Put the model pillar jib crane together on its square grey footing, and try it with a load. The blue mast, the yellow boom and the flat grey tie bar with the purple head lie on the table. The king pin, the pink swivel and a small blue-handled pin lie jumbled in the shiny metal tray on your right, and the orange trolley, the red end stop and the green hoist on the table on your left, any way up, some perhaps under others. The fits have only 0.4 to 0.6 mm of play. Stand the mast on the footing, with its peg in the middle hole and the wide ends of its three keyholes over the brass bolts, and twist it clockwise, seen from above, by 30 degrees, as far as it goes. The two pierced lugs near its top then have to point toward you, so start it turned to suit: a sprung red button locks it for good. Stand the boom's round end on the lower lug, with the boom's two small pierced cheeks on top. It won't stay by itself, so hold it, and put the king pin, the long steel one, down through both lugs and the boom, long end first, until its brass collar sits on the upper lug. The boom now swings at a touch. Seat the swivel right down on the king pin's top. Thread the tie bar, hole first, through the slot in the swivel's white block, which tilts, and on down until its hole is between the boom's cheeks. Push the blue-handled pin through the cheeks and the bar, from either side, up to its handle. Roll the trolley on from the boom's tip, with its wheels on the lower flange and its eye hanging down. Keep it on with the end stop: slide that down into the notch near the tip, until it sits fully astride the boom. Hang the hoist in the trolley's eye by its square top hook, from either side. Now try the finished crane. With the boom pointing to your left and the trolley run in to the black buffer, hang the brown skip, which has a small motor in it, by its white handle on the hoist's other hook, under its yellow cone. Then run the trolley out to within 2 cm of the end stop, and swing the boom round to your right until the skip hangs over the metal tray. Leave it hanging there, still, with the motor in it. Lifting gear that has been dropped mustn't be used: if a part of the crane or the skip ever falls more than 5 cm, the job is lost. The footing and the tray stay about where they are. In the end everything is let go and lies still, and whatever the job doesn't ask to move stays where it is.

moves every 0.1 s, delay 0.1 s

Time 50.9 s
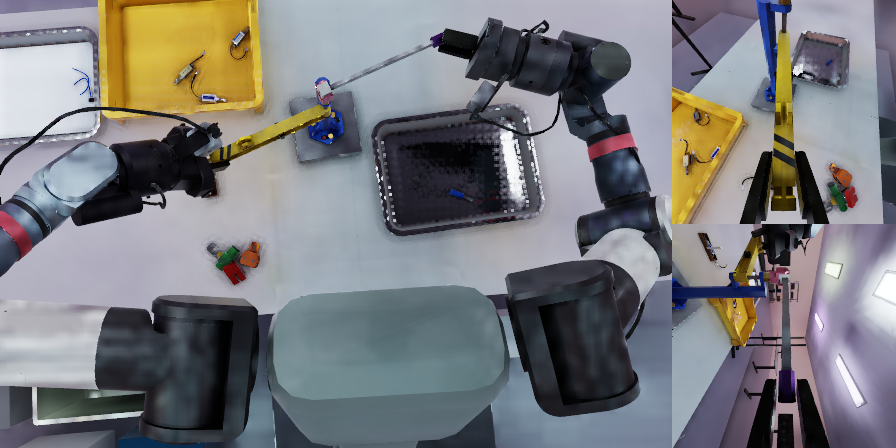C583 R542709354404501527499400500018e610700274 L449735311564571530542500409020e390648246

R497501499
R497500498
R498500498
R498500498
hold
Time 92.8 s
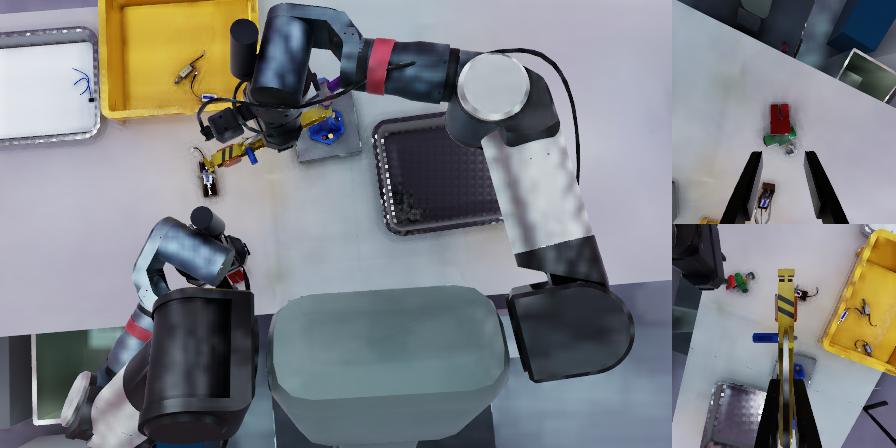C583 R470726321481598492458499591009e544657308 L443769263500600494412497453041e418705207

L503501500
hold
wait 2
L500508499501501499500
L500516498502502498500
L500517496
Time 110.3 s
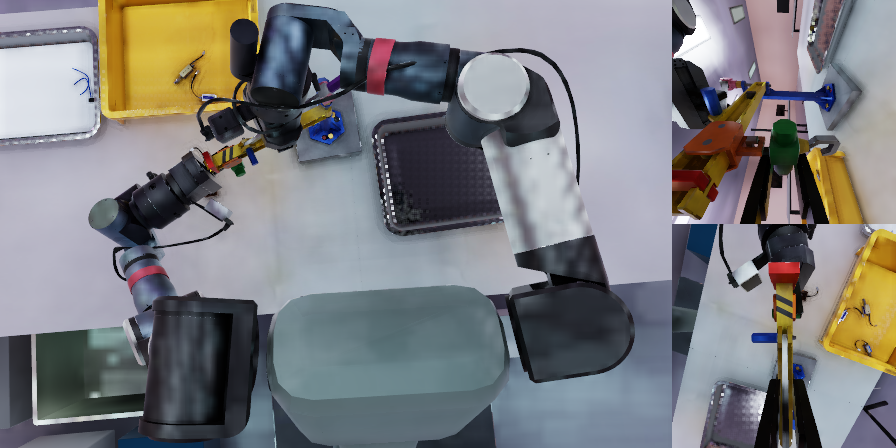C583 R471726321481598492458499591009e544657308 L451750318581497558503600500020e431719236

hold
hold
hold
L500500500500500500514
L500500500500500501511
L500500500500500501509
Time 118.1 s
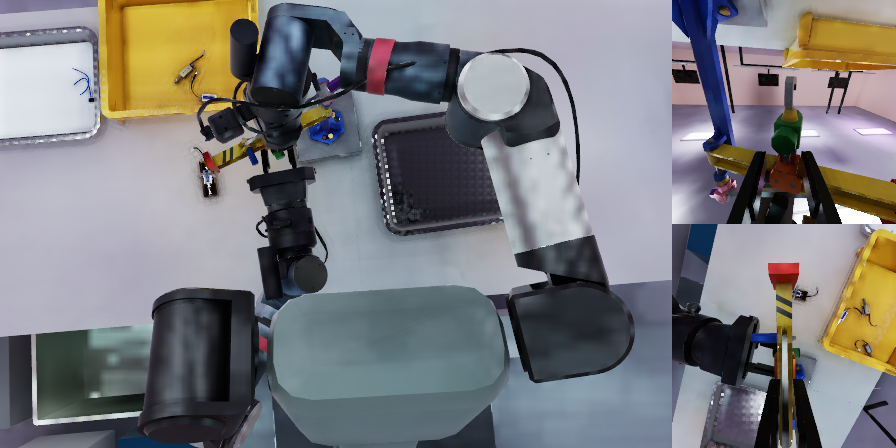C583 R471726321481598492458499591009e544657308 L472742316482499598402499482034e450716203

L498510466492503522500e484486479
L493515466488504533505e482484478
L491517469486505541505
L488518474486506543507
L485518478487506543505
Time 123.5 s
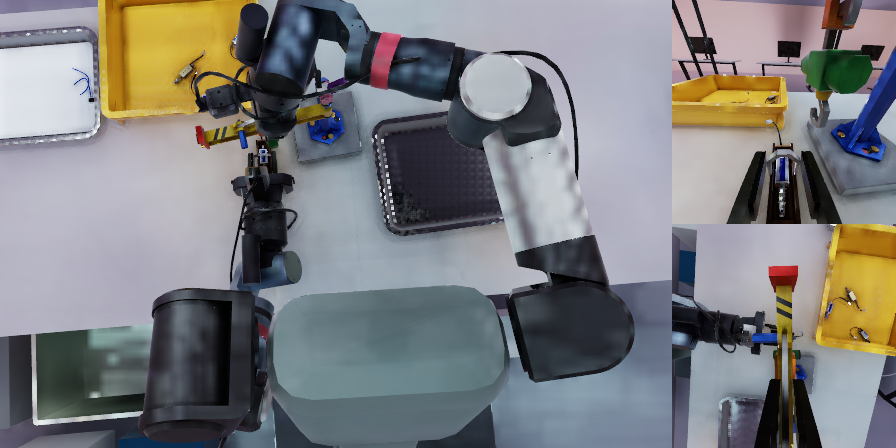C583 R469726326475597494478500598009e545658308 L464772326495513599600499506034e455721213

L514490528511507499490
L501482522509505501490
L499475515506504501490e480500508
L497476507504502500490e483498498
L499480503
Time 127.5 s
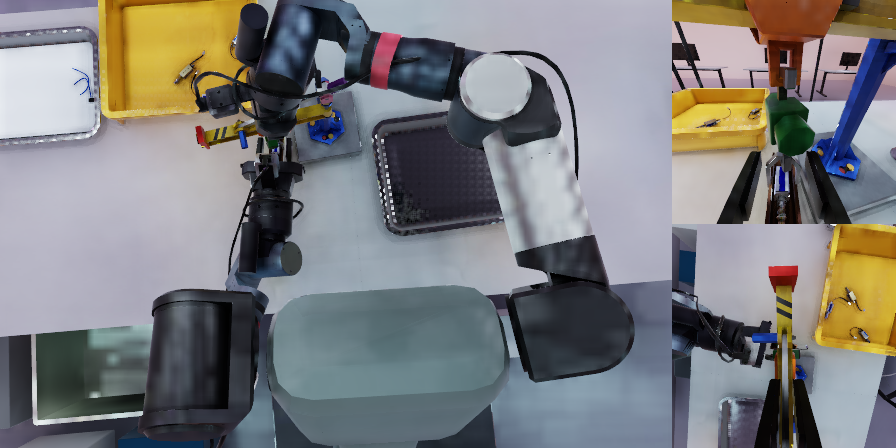C583 R469726326475597494478500598009e545658308 L468765329503512599600499497044e449721214

hold
hold
hold
hold
hold
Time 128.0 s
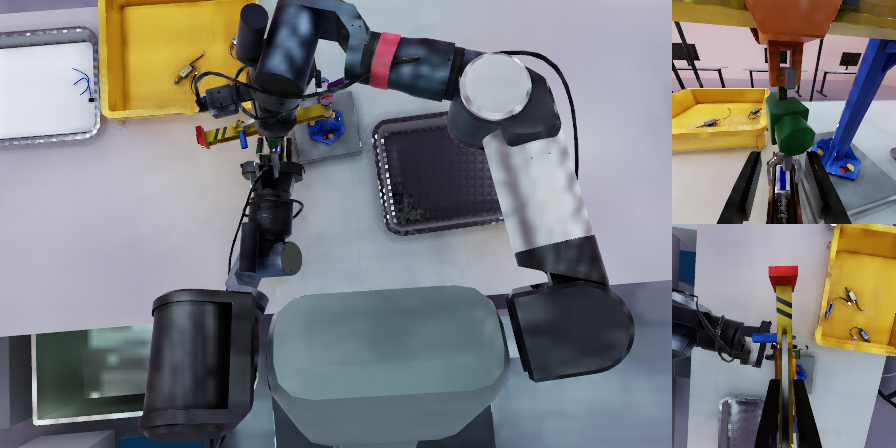C583 R469726326475597494478500598009e545658308 L468765329503512599600499497044e449721214

hold
hold
hold
hold
hold
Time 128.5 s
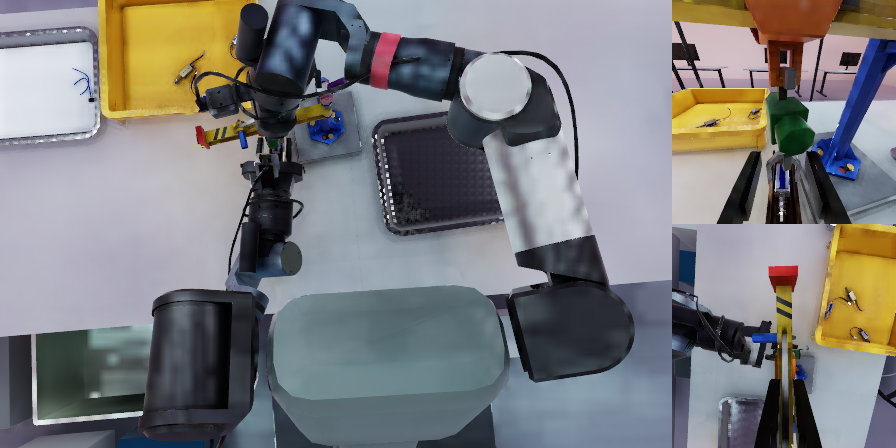C583 R469726326475597494478500598009e545658308 L468765329503512599600499497044e450721214

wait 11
L500490498504497500500
L500480497507493501500
L501468495511490500500
L501460494514487500500e516500495
L501461496513487500493
L502465499512489499493
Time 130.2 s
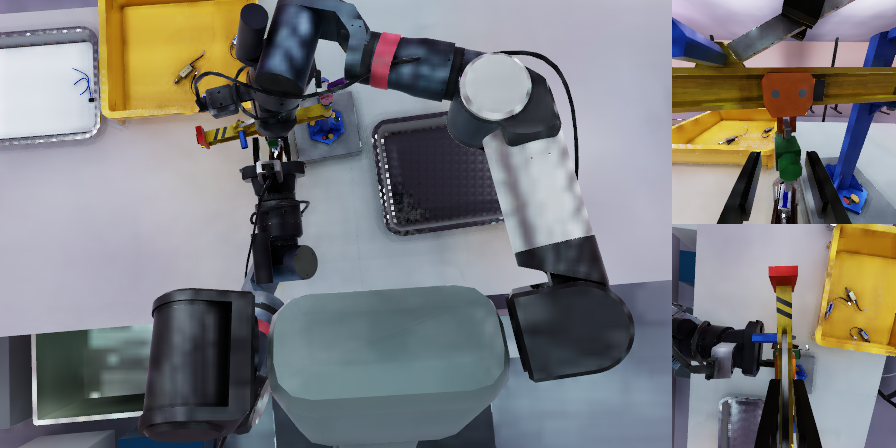C583 R469726326475597494478500598009e545658308 L467749327485493599599500515042e455721212

L497475499509493500488
L494486499505496500492e491501504
L486493497502498500492e481500502
L483497497501500500495
L479499495
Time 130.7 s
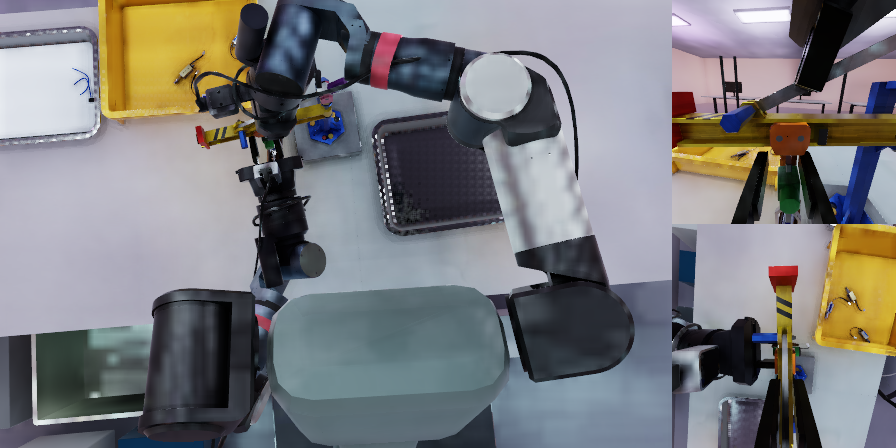C583 R469726326475597494478500598009e545658308 L461742326478484596597498522026e452721212

L478500494
L477500494
L477500495e477496497
L477500495e476495498
L479499495
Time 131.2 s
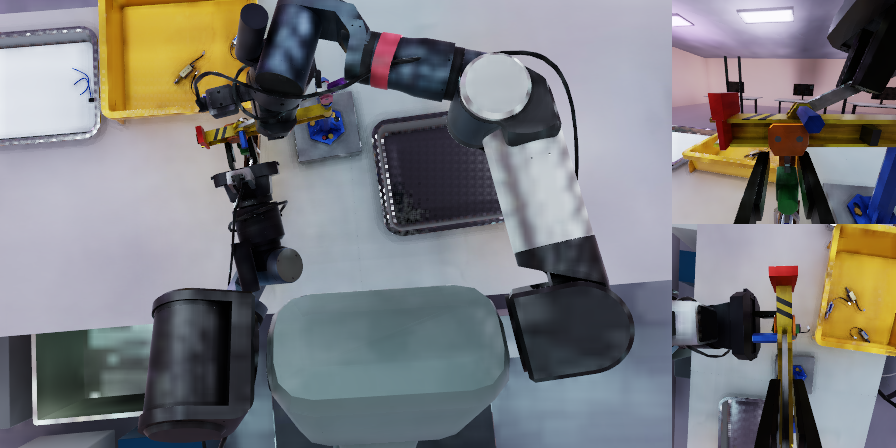C583 R469726326475597494478500598009e545658308 L450742323477484596597498523026e445719210

L482499495
L485500496
L492499498
L497499499
hold
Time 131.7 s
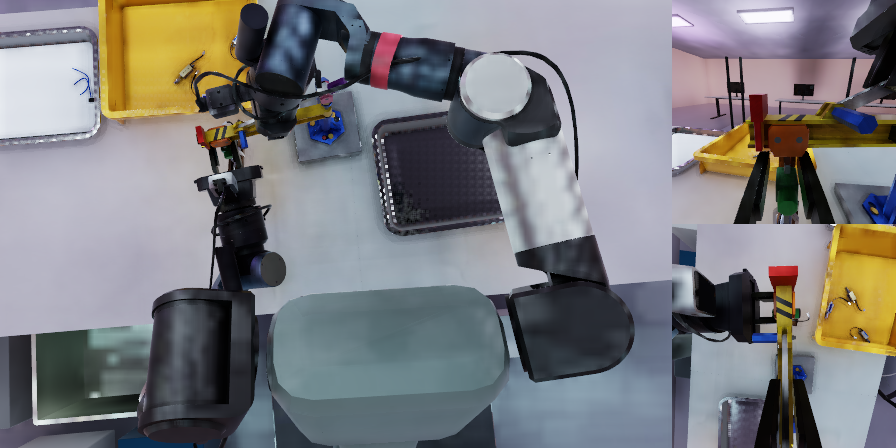C583 R469726326475597494478500598009e545658308 L445742322478484596597498522026e440717209

hold
hold
hold
hold
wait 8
R500500500500500500536 L500500500500500500508
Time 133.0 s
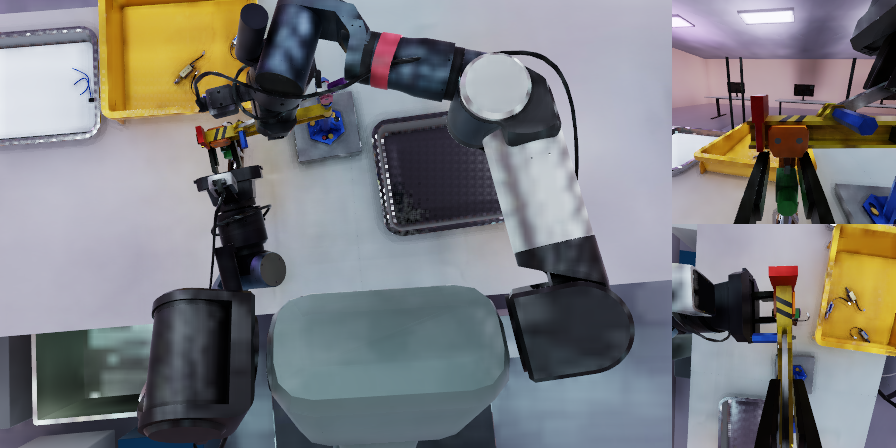C583 R469726326475597494478500598016e545658308 L445742322477484596597498523028e440717209

R500500500500500500536 L500500500500500500508
R500500500500500500523 L500500500500500500505
R500500500500500500505
hold
hold
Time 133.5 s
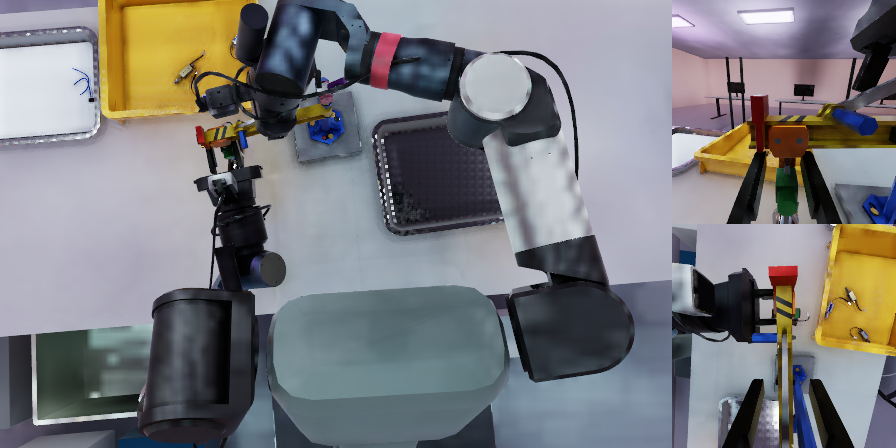C583 R469726326475597494478500598045e545658308 L445742321477484596597498523034e439716208

hold
L502502490
L505504479
L495506474
L482505474
R503499495501497500500 L466504473
R505498490501495499500 L457503473
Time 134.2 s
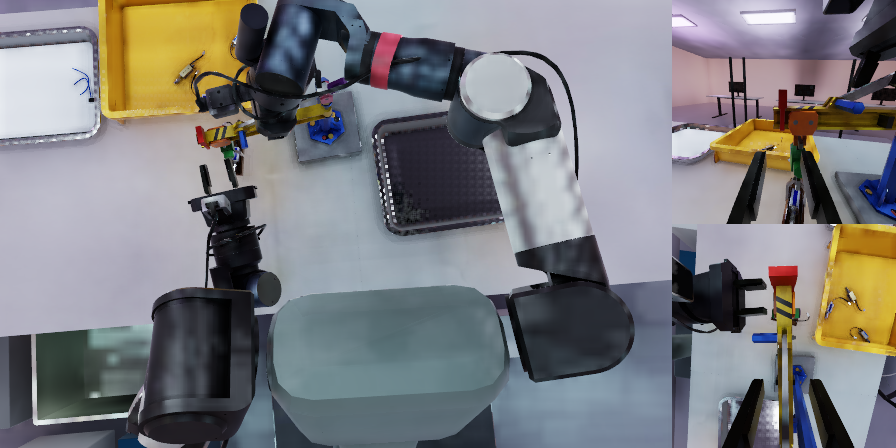C583 R469726325475597494476500597045e546657308 L438744310477484596597496523034e435712203

R509497485501492498500 L458503476
R512497482501490497500 L463504479
R514497478502485496500 L475504486
R516497475503481495500 L483503491
R520498474504481494500 L493501496
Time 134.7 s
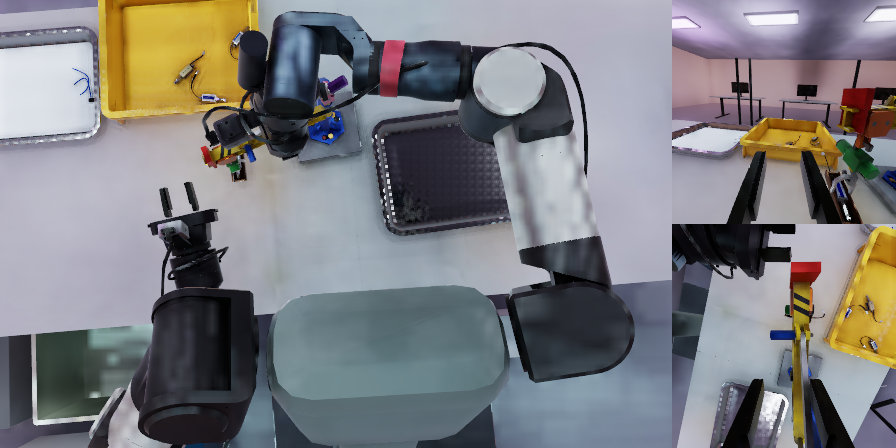C583 R475725314482598491454500589045e549656310 L422745301477484596597497523034e426706199

R523499475505482493500 L497501498
R527500479506485493500e510499503
R529499483506488493500e513500503
R531500487505491494500
R533500490506493495500
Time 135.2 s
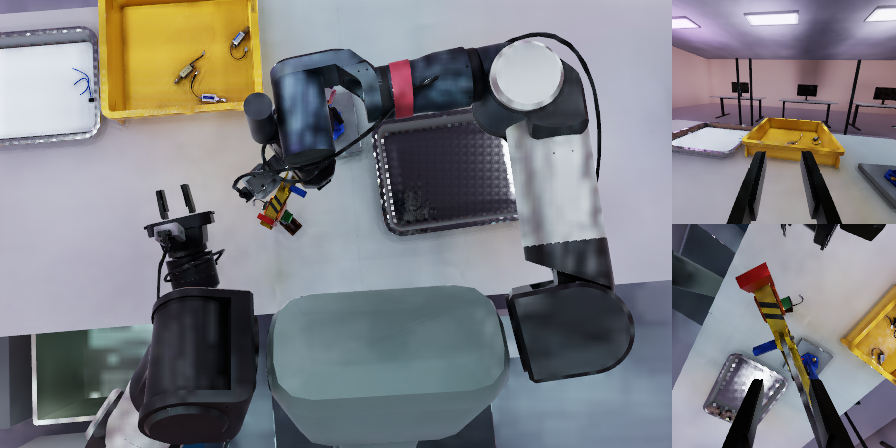C583 R490725302497600498432499574045e556654311 L422745300477484596597498523034e425706199

R536500496505494496500
R536499500503495498500
R536500505502497499500e535504503
R536501508501497500500e538507501
R533500511499498501500
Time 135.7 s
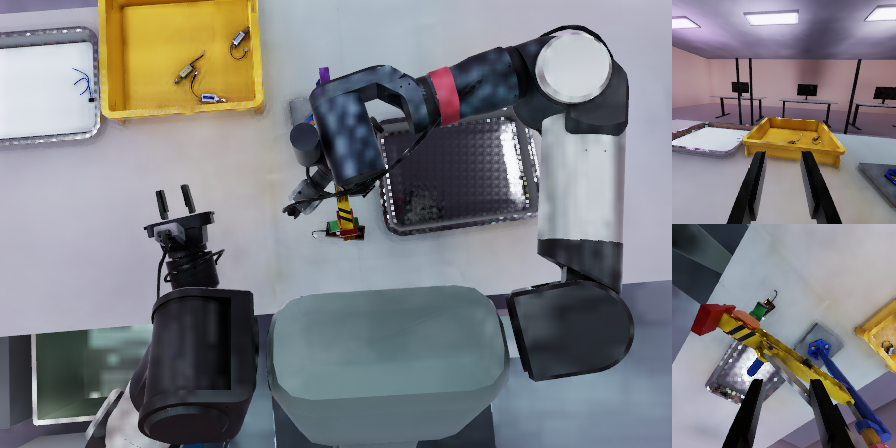C583 R506725303499600502426498568045e569652312 L421745300477484596597498523034e425706199

R532499514499499501500
R528500514
R525500514500499500500
R520500513
R517500511
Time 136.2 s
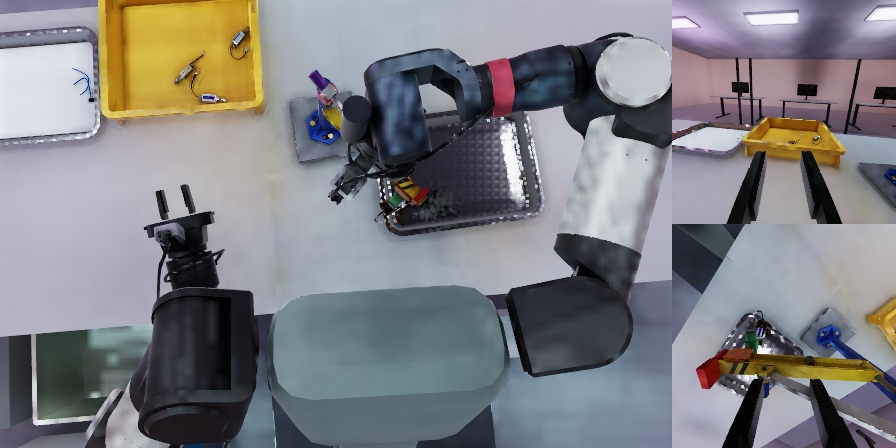C583 R520725310499600502425498566045e584653310 L421745300477484596597498523034e425706199

R513500510
R510499510500500501500e513504497
R507499508e510505497
R506500506
R503500504
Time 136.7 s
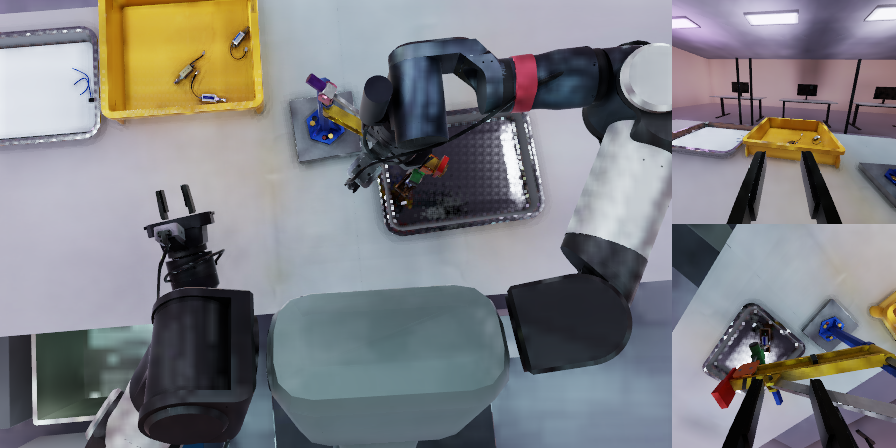C583 R524725313498600501424498565045e589653309 L421745300477484596597498523034e425706199

R501500503
hold
hold
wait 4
R499491497
R497483493
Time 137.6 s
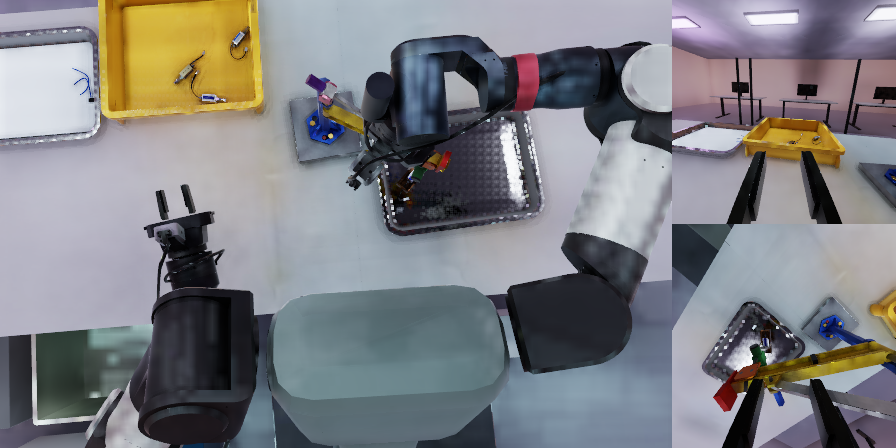C583 R524724313498600501425498566045e589652309 L421745300477484596597498523034e425706199

R495475491
R495471491
R496477494
R497484496
R499493498
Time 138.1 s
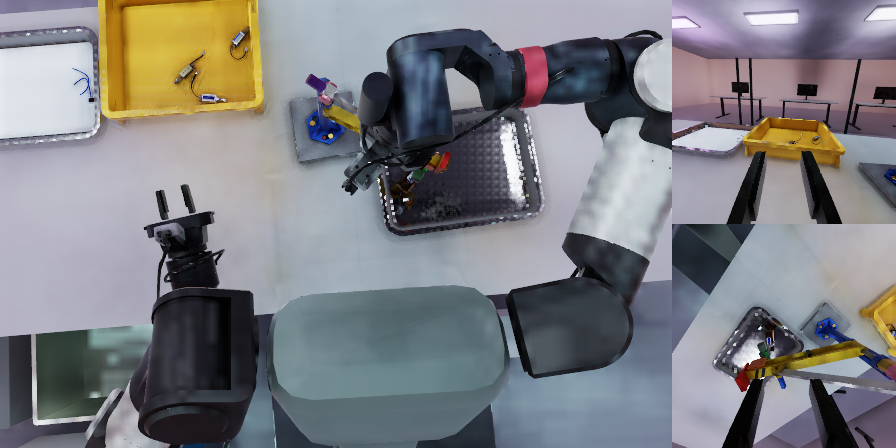C583 R522713309498600501425498566045e588648309 L421745300477484596597498523034e425705199

R500497500
hold
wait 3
R503497504498507500500 L511498502499504500500
R506495508497515501500 L521496503497508501500
R512492516496527502490 L540494504494513503500
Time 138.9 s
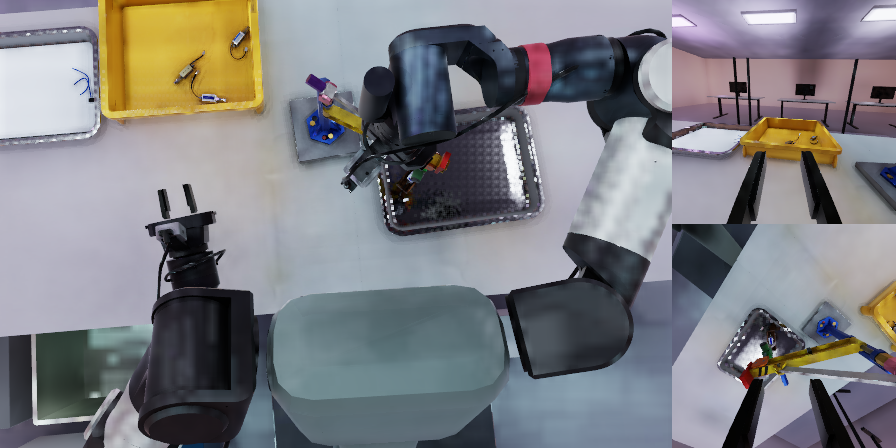C583 R524711312498600499436499577043e591647308 L428744301485487598599500515034e423703199

R516491521495535502490 L552492505493517503500
R518498525494540501477 L561489506492521503493
R519505526493542501482 L563489506491522504493
R520517526492543500478 L564488505492522504489e492492499
R520526526491543499486e511520497 L564488505492522503492e495497501
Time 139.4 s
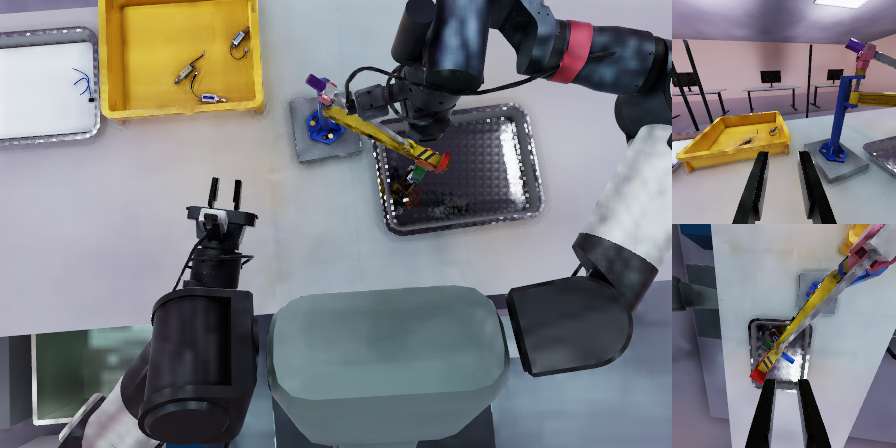C583 R533711323492599492498508600012e597648305 L456740304519500598598506481024e419700198

R518532521492537498488e507524498 L563487506492521504489
R515533517493531499500 L563486507493522504492
R506531507495518500500 L564486507493522503491
R502530500498507499500 L564486507494522503494
R498523496 L563484508494521502490
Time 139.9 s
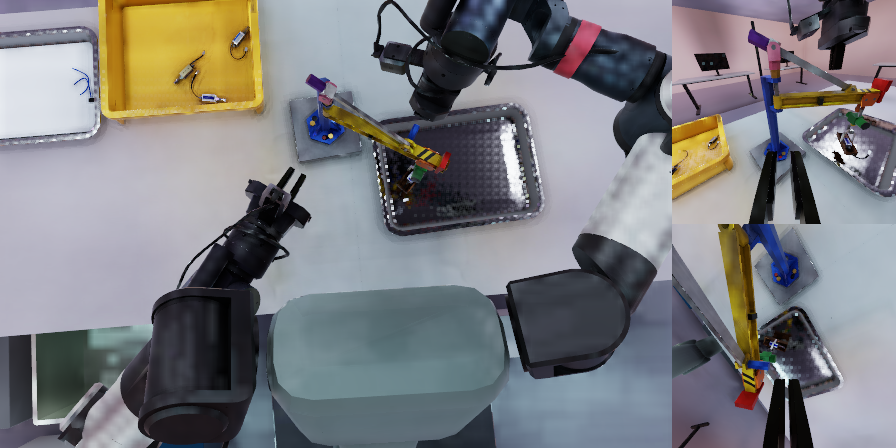C583 R539726330489599487542517589000e600656305 L489736306556518581582508443006e420704204

R498517496 L563483508494521502494
R498509497 L559483508495520502500
R499504498 L555484508496519501500
R499502499 L544491511498512501500
L534498514499506500500
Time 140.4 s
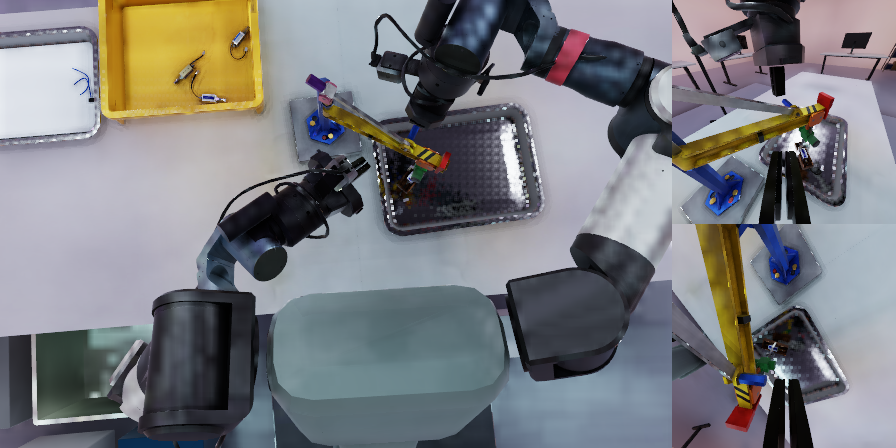C583 R538730330490599486542517589000e599658305 L517730309577528557558504419000e430717218

L523501511
L515501509
L508501504
L504500501
hold
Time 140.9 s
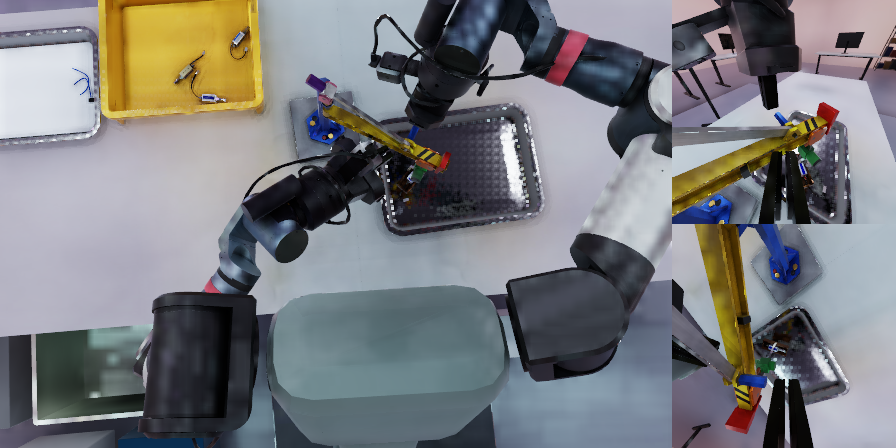C583 R538731329490599486542517589000e599658305 L524731313578528555557503418000e437721225

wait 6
R499503497 L502501501
R499507494 L504503503
R499506493 L503502503
R498502494
R498500496
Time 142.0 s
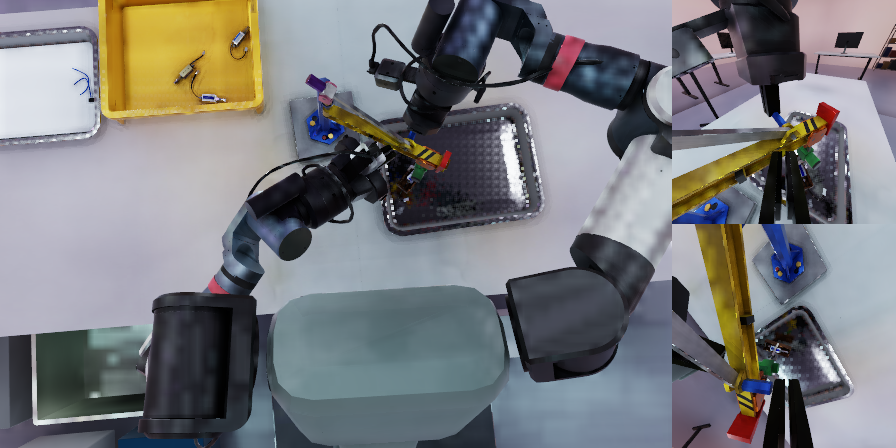C583 R537733327490599486542517589000e599659304 L525732314579528555556503418000e438721225

R498500496
R499500497
R499500498
R499500498
R499500498
R499500498
R499500498
R499500498
R499500498
R499500498
R499500498
R499500498
R499500498
R499500498
R501498503 L495498497
R503496507 L491496493
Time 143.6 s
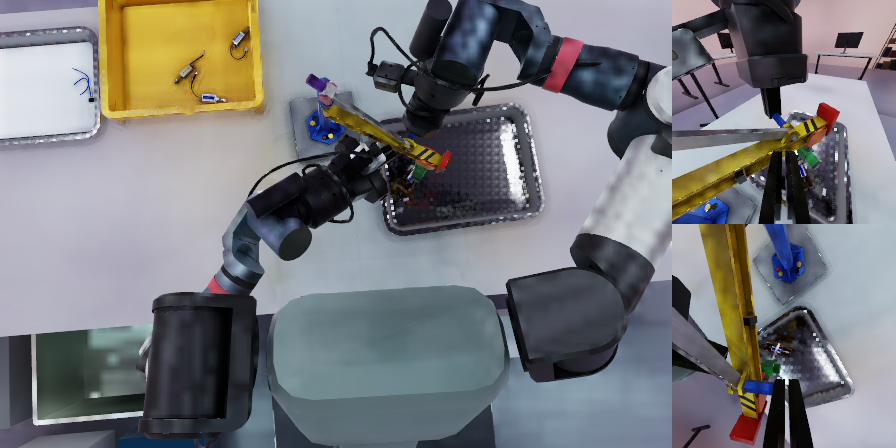C583 R537733326489598486542517589000e599658305 L525732313579528555557503418000e436720224

R505487511 L485493489501500500514
R505478512 L481491487500500501509
R505470513501500500514 L477489485500500501523
R505468511501500500513 L476487483500500500516
R503468509501500500533 L477487484500500500524
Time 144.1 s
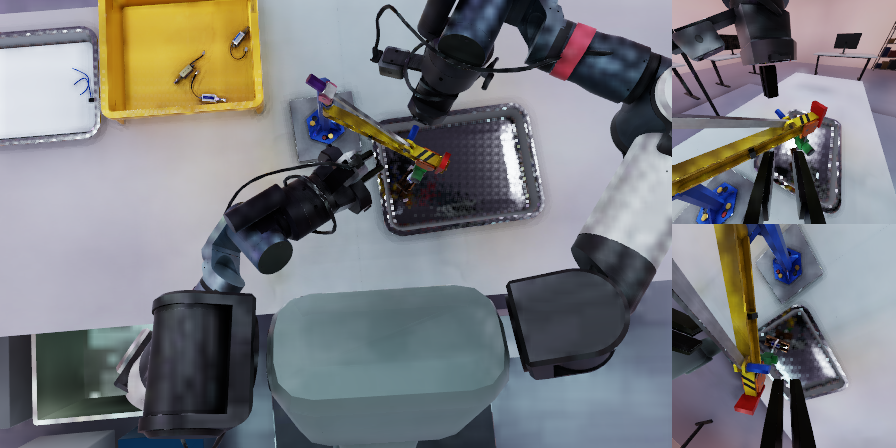C583 R539723330489598485541518589012e599655305 L515726307579527555557503418025e429716219

R503469507501501500524 L479488485500500501515
R502476506502501500523 L484491489500500501514
R502483506502500500511 L489494492500500500507
R502492504501500500506 L495497496
R502496503 L498499498
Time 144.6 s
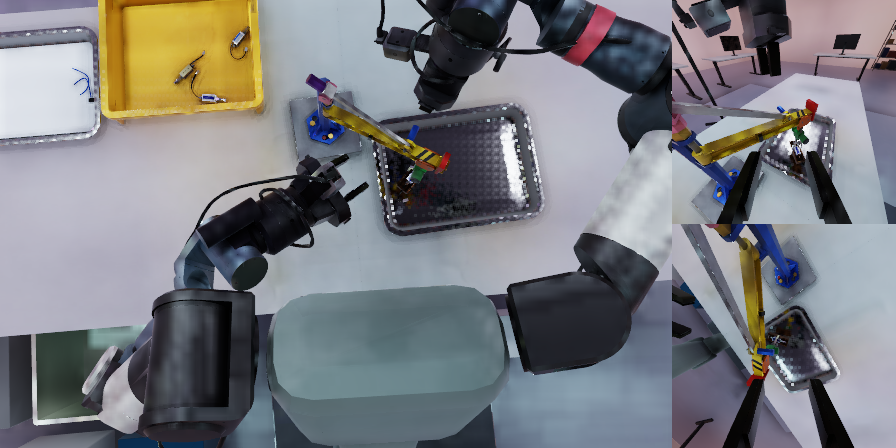C583 R539713332489598486541518589045e599651305 L509722302579528555557504418045e421710214

R502498502
R502498502
R502498502
R501498502
R501498502
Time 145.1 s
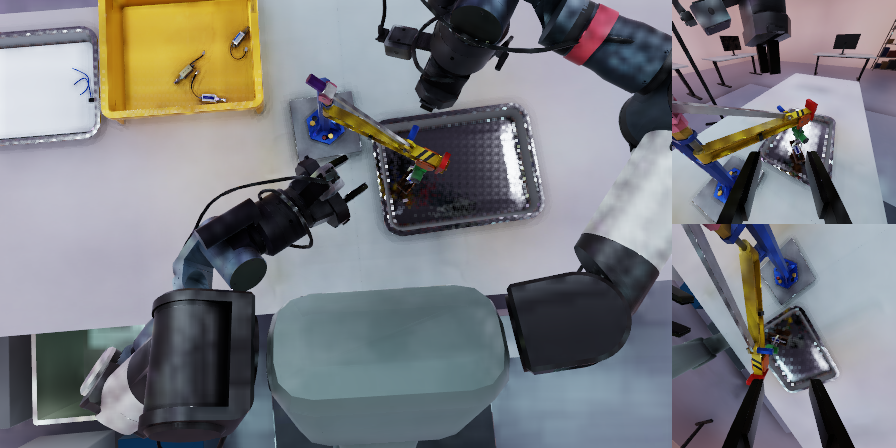C583 R540713332489598486542517589045e600650304 L509722302579528555556504418045e421710214

hold
hold
hold
hold
hold
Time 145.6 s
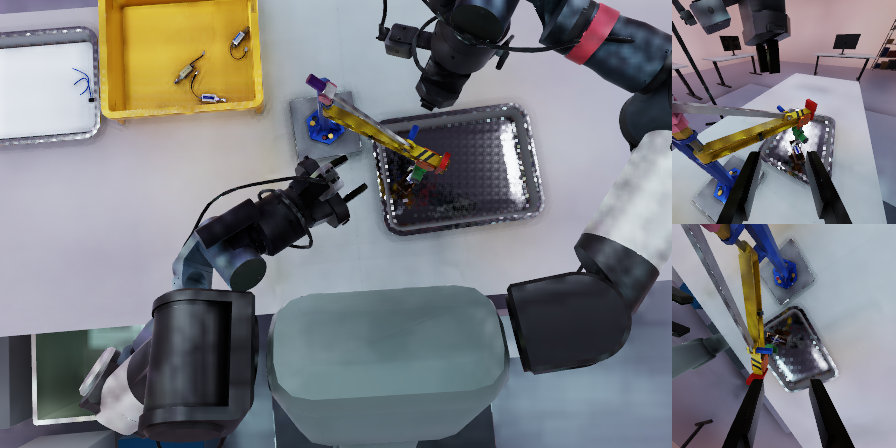C583 R540713332489598486542517589045e600650304 L508722302579528555556504418045e420710214

hold
hold
hold
hold
hold
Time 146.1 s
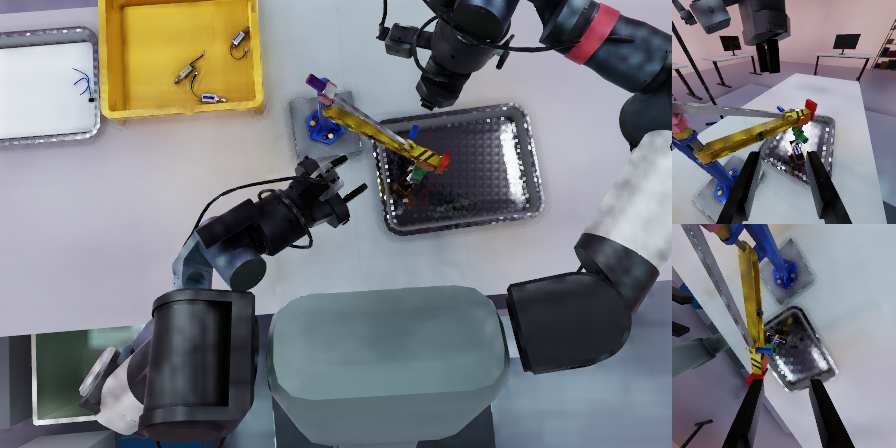C583 R540713332489598486542517589045e600650304 L508722302579528555556504418045e420710214

done
